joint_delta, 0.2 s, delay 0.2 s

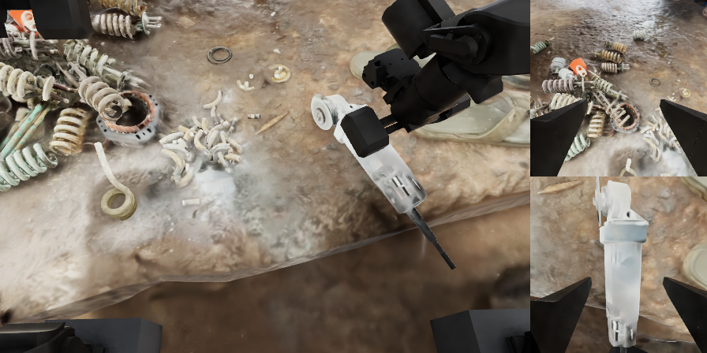R joints 28 100 73 -49 0 2, 328 -139 85, 23 11 -97, 43 -90 0, 86. L joints 1 70 74 -42 -1 1, 358 318 291, 78 2 -62, 2 -100 -1, 86. Camera 5 61 539, 48 -1 -88, -2 -100 0

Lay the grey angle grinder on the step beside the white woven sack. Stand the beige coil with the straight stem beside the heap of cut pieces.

R499500502500500500500 L493542507426504500500
